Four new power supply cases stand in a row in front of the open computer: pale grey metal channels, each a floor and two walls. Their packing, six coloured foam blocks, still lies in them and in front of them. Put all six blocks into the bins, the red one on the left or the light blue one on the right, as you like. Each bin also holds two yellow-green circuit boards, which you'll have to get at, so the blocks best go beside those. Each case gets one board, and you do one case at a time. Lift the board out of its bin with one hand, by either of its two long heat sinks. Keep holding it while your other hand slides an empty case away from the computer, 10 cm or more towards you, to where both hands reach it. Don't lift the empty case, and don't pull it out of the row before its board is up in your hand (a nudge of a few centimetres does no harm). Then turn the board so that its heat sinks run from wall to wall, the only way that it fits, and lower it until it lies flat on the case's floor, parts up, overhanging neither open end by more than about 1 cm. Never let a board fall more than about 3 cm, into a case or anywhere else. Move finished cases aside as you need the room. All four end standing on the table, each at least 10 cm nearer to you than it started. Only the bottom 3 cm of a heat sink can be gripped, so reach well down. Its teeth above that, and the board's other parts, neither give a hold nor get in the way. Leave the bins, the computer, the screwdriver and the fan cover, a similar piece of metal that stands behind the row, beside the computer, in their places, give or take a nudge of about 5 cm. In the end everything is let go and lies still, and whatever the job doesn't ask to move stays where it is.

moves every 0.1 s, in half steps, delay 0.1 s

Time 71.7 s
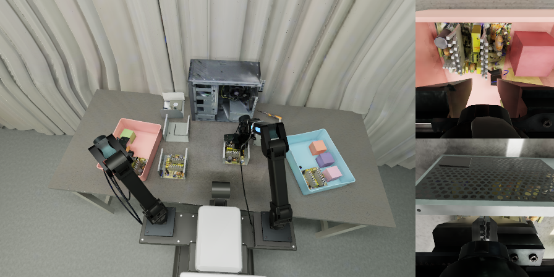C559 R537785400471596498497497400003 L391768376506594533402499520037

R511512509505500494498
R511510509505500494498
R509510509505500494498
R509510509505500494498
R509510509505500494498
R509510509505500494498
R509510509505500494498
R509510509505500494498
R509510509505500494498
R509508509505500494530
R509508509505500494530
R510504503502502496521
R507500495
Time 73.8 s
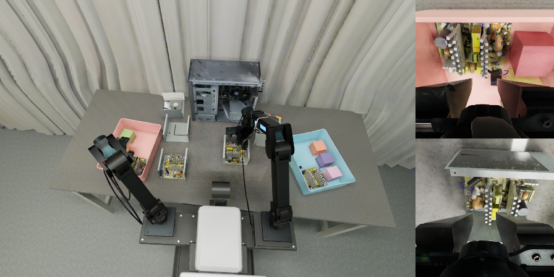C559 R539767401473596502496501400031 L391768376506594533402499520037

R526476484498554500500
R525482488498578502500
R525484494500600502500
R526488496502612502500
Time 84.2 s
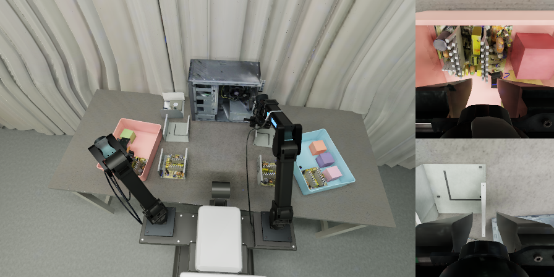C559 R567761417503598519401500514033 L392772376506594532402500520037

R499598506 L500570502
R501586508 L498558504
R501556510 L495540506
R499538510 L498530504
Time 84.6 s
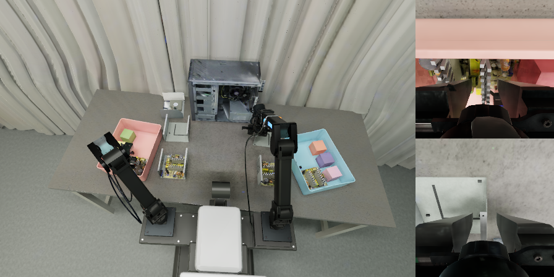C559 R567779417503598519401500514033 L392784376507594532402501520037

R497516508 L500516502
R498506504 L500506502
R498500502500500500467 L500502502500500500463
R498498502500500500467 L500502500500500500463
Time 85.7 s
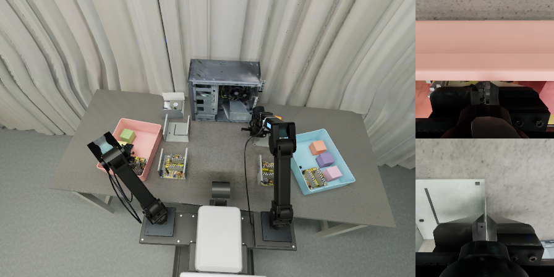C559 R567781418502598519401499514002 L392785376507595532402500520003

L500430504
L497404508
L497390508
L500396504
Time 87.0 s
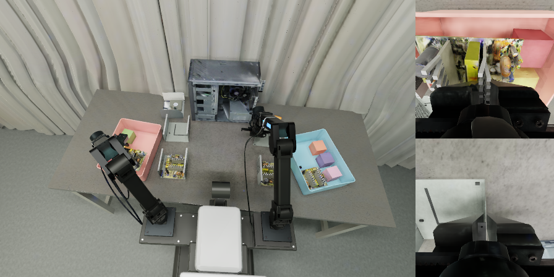C559 R567781418502598519401500514002 L392759375507595530402501520003

L497488508
L499492506
L502496504
L500496502
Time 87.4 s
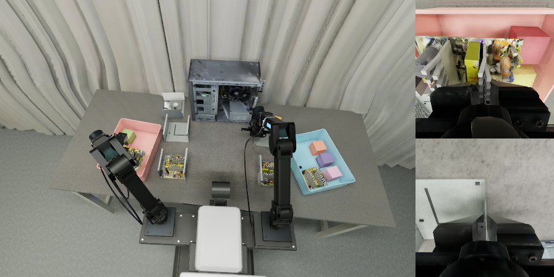C559 R567781417502598519401500514002 L392758376507595532402500520003

L500498502
hold
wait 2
R490500495
R479498490500498502499
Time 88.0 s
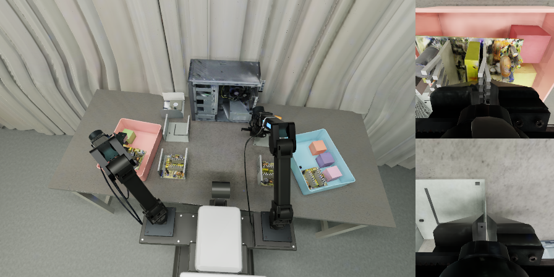C559 R567781417503598519401500514002 L392757376507594532402500520003

R446498475498496504498
R415496462497494508499
R386496451497492510498
R370496448499488510498
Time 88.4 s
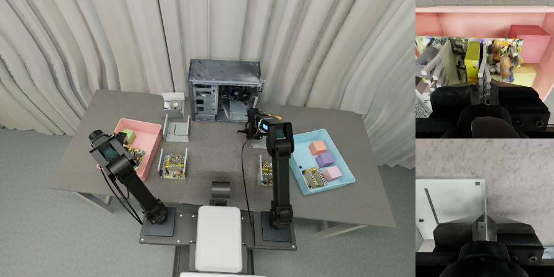C559 R557781411504598518401502513002 L392757376507594532402500520003

R371498444499490508498
R375498442499490508498
R386496431499494508499
R397496422497496506498
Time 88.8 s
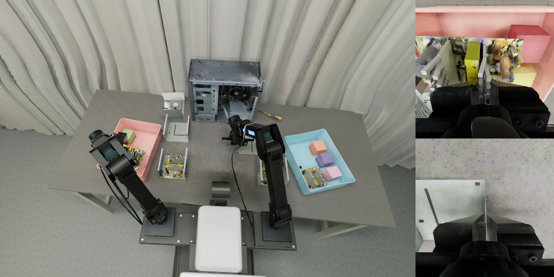C559 R537781402502598518400501507002 L392757376507594532402500520003

R425496423
R445496427
R469496447
R479494466
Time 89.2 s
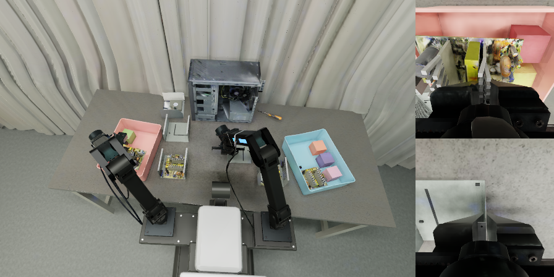C559 R525781387502598517400501505002 L392757376507594532402500520003

R489494485
R491494493
R492496499 L514500501
R492498499504498502499 L530498505500504500497
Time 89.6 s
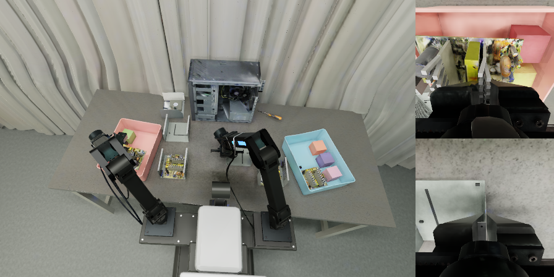C559 R524781385502598517400501506002 L392757376507594532402500520003

R492498499504498502533 L567498510500510498497
R492496499504498502533 L597498513500516498497
R490498497500498504523 L627496516502524496497
R489500493497498506500 L639496519502528496497
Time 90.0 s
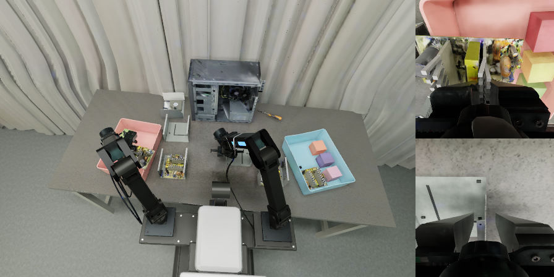C559 R524780386503598520400502506034 L409756379511594532405501532003

R491486491497498506500 L644494524505532494497
R495472493 L644494524505536494497
R500436496 L645494522505538492497
R505410494 L643494521503540494497
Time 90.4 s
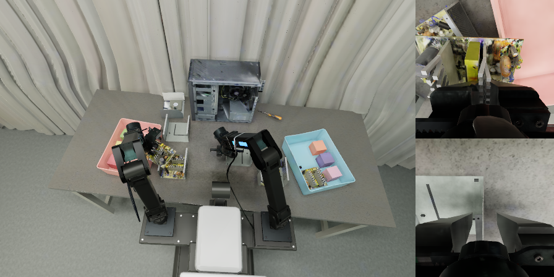C559 R524776385501598520400500506034 L434755383521593530415502552003

R535410487 L645494520503542494497
R566428478498496500500 L647494522505544494497
R609466468496494498500 L645494522505546492497
R630488464498490498500 L645494522505546492497
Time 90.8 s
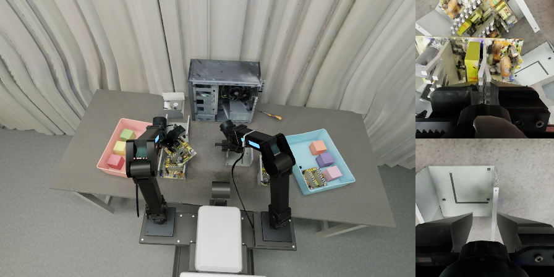C559 R535760383501598520400499506034 L466754387534591523437503577003

R638498465502486500500 L645492522505546492497
R638496469506482501500 L647492520505546492497
R633496472508480501500 L645494518503546492497
R633496472508478501500 L645494518503544494497
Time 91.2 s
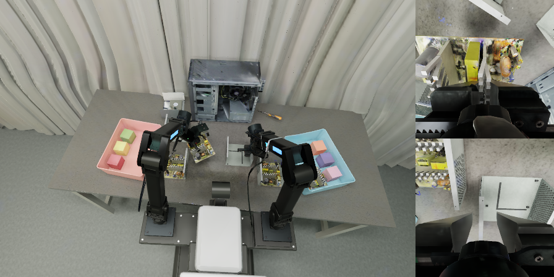C559 R560760376500598521400500502034 L490752391542589516459503591003

R633496470508476503500 L645494516503542494497
R635496471508476503500 L643494515503540494497
R633496470508476501500 L641494513501536494497
R632494468510474501500 L639494513500532496497
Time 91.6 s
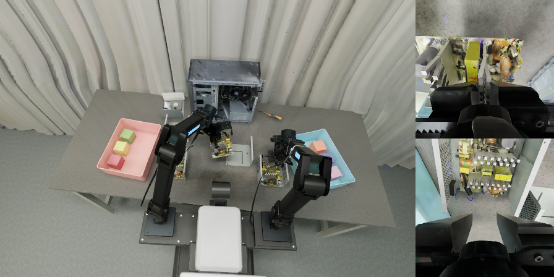C559 R591759369498597525400500493034 L522751396549587505488501599003

R632494468510474501500 L618496509498526496497
R633494470508476501500 L596498507498520498497
R629496470508476503500 L558500501496512500497
R630496468508478503500 L536502501498506500497
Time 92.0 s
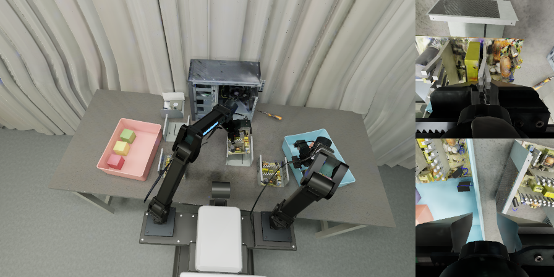C559 R619758363496596528401501483034 L542750398551586499502500600003

R621500469506480505500 L516504500
R613504472506482505500 L506504499
R578528481506486505500
R545550488506488505500
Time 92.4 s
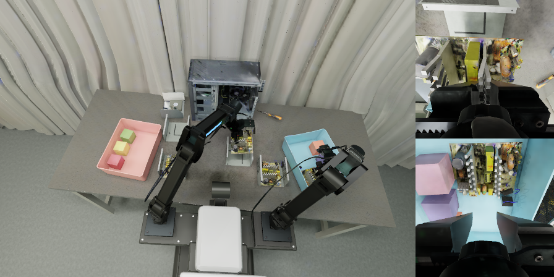C559 R643760357494595530403502477034 L544750398550586498503500600003

R514550499504492504500
R505534507506494503500
R499516510506496503500
R493508507506498505500
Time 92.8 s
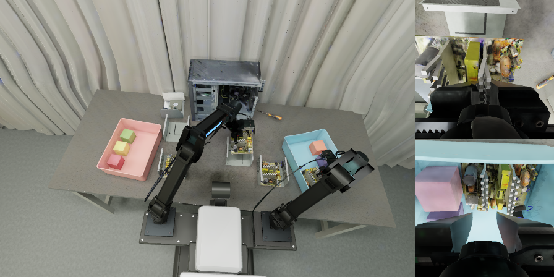C559 R645768356493595529403501474034 L543750398550586498503500600003

R491502505506498505500
R491500505504498504500
R491500505504498504500
R491500505504498504500
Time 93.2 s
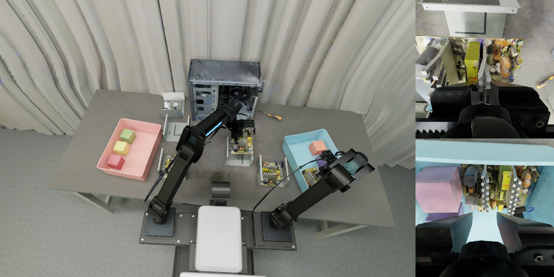C559 R645768356493595530403501474034 L544750398551586498503500600003

R493500505
R496500504
hold
hold
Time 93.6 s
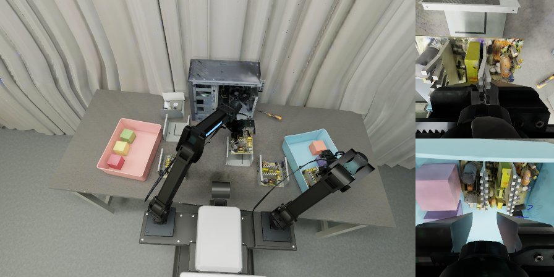C559 R645768357491595531404500473034 L544750398551586498503500600003

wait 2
L504512502
L508526505
L508546505
L505556507
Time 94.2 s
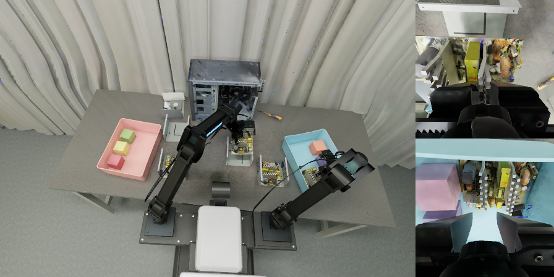C559 R644768357491595531404500473034 L545755398551586497504501600003

L497554506
L489550505
L483544506
L481544508
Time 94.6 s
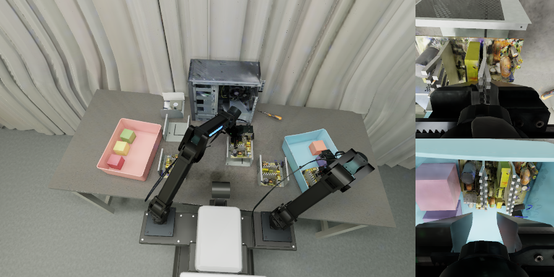C559 R644768357491595531404500473034 L544764398551586497504501600003

L489550507501500508497
L498556504502502516497
L504560502503500528497
L508562499504500539497
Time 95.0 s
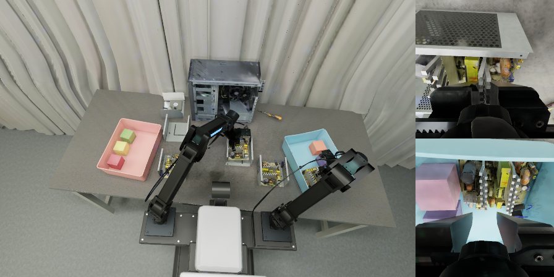C559 R644768357491595531404500473034 L542773400546589497504501600003

L502562498503498528497
L492562497500498516497
L486546505499496508497
L487532515503496506497
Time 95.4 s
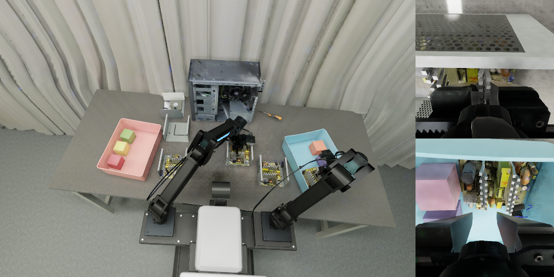C559 R644768357491595531404500473034 L545784397535594496506502600003

L491514513504496504497
L489512511504496504497
L489512511503498506497
L489512511503498506497
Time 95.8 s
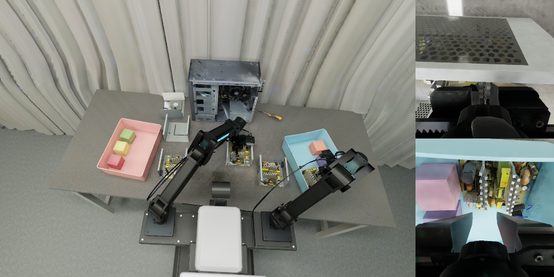C559 R644768357491595531404500473034 L545785398535594496505502600003

L487512509503498506497
L487512511506498505497
L489512511506498505497
L489510509504498504497
